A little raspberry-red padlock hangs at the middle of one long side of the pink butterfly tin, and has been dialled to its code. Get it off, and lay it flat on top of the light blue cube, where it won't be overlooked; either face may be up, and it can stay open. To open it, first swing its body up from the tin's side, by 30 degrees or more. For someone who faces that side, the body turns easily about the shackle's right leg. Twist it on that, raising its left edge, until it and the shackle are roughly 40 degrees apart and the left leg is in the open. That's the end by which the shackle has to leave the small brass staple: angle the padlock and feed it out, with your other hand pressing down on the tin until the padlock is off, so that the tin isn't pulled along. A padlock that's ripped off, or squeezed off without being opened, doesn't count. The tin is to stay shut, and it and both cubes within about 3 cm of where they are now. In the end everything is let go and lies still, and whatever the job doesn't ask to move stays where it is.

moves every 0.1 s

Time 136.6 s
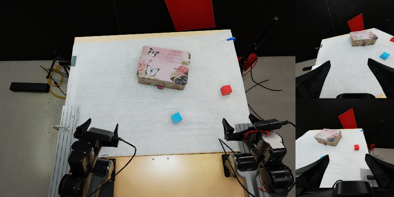C568 R580687307483547587598507516100 L456688304519545587597502477100

R497502503500500501460 L504501507499500500460
R495503503500501500460 L504501507499500500460
R493505505499503500465 L505502513497499501460
R495502506501506500485 L503501511498499500460
R485506514503509500495 L512503527495500501460
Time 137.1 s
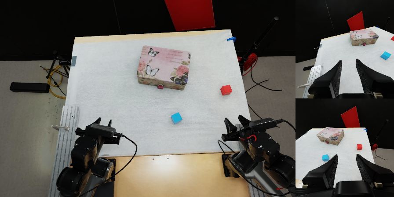C568 R576689308479548585598507520050 L457689307518548586597504477029

R475512520504511499500 L521504542493502501474
R463518526505512499500 L530505558491503502490
R455520529506511500500 L534503566491503501500
R451520530506510501500 L536501570491503501500
R450519531506510502500 L537501572490503501500
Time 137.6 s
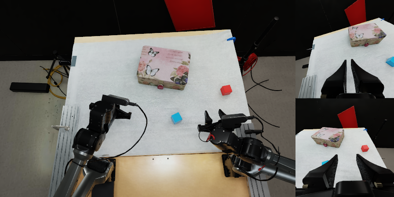C568 R559698318493546589600502507050 L467693331517563575596505474011

R450520531506509502500 L539503571490503501500
R450520531507509502500 L540505571489504501500
R448518531507509503500 L540507569489504501500
R448517532507509503500 L539507569488504501500
R449519532507509502500 L539509567488504501500
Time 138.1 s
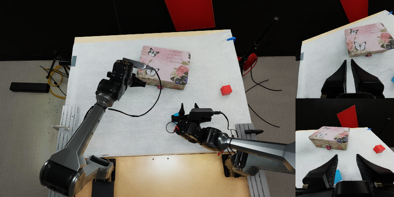C568 R538710330503541591600499497050 L481697361516576562595504470011

R450520532507509502500 L538511565487504502500
R452522533506510501500 L537513564486504502500
R453523533506510501500 L537514563486505502500
R457525532506509501500 L536516559486505502500
R461525532506509501500 L534517555487505502500
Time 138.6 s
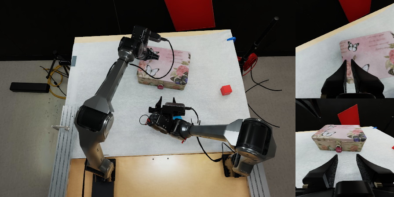C568 R517722342512536592599499487050 L494703391515587546594502467011

R470525530505507501500 L529519546491503501500
R477523527504506501500 L525520538495503500500
R487517521503504501500 L518519524498502499500
R494512516503503500500 L514516513
R499505510503502500500 L510508505
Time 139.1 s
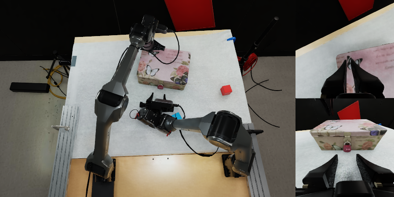C568 R509731350516534592598500483050 L500712404514590540594501465011

R500501506 L508501502
R500498504 L507497501
R501498503 L507496500
R501498503 L506497499
R501498503 L506497499
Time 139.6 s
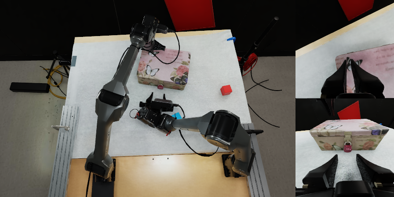C568 R509732350516534593598501483050 L501713404514590541594501465011

R501498503 L505498499
R501498502 L504498500
L502498500
hold
hold
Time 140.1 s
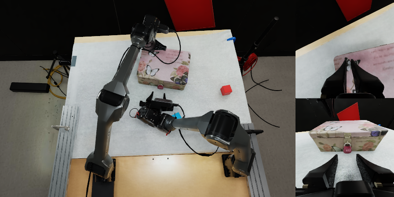C568 R509731351517532593598500481050 L502712404516590540593500464011

hold
R502503504 L502502501
R503505509 L503505501
R505506515 L503508501
R505506516 L503511501
R502505513 L502512500
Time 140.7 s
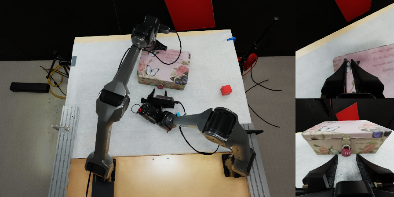C568 R512732356519531593598500480050 L503713405516590541593500464011

R501504511 L501512500
R499504510 L500511500
R499503510499499501500 L500511500
R499503509 L500511499
R499502507 L499510499
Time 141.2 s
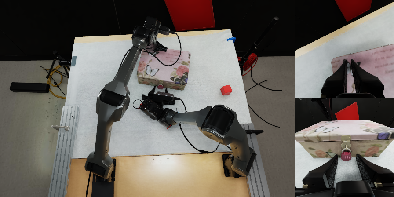C568 R512733360520531593598500479050 L504715405516590541593500463011

R499503507 L499510499
R499503507 L500509499
R499502505 L500507499
R498501503 L499505499
R497501501 L499504499
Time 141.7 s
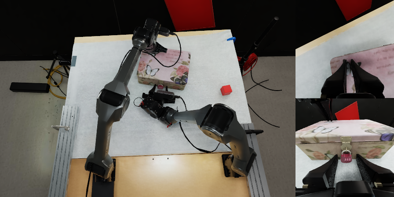C568 R513734362519531593598500480050 L504717405516590541593500463011

R498501501 L499504499
R498501501 L499503500
R498501501 L499503500
R498501500 L499503499
L499503499
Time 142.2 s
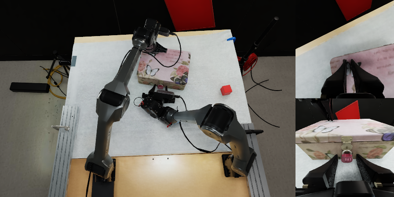C568 R512734362518532593598500480050 L504717405516590541593500463011

L499503499
L499502499
L499502499
L499502500
L500502500
L500502500
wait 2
R500500500501500500460
R500500500501500500460
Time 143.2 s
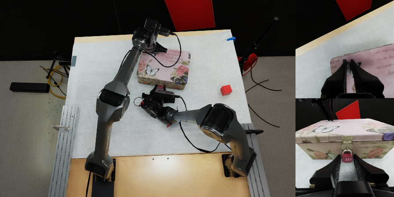C568 R512734362518532593598501481032 L504717405516590541593500463011

R500500500500500500465
R501500500500500499471
R501500500500500499471
R501500500500500499471
hold
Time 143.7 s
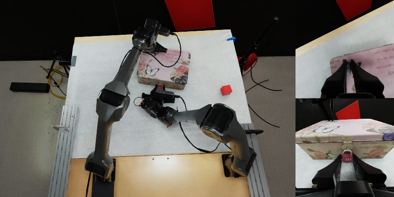C568 R512734362518532593598501481030 L504717405516590541593500463011

hold
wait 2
R500500499496500501490 L500502499
R500500497491500502490 L500503500
R499500496484499503490 L500504499
R498500495479499505490 L500504499
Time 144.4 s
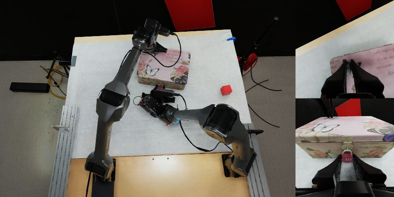C568 R512734361518541589598499481030 L504717405516590541593500463011

R498500494477499505490 L500505499
R498499493476499506490 L500505499
R499499493476499506490 L500504499
R499499493476499506490 L499504499
R499498492476499505490 L499504500
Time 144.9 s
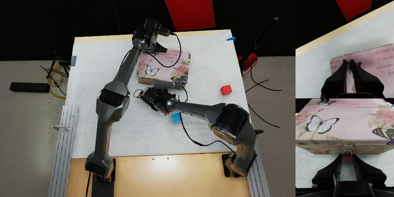C568 R512734360514568572598498483030 L504717405516590541593500463011

R499497492475499505490 L500504500
R499497492479496507490 L500504499
R499496493483493509490 L500504499
R499496494490488511490 L500504500
R499496494495484513490 L499504499
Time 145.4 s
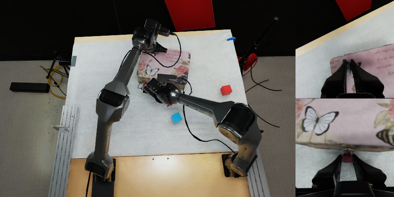C568 R512733358501584554599505491030 L504717405516589542593500463011

R498496494499482514490 L500504499
R497495495501481516490 L500504499
R497495495501481516490 L499504499
R497494496502481516490 L500504500
R496493495501482516490 L500504499
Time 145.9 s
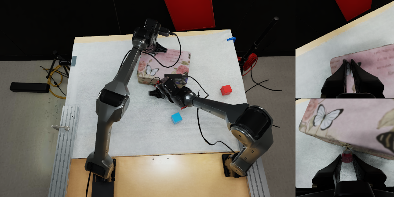C568 R512733357471581551596525515030 L504717405516589542593500463011

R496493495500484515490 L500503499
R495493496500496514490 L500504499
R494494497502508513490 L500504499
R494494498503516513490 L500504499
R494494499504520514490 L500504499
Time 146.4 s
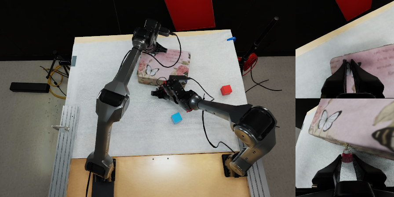C568 R511732356459574554590540514030 L504717405516589542593500463011

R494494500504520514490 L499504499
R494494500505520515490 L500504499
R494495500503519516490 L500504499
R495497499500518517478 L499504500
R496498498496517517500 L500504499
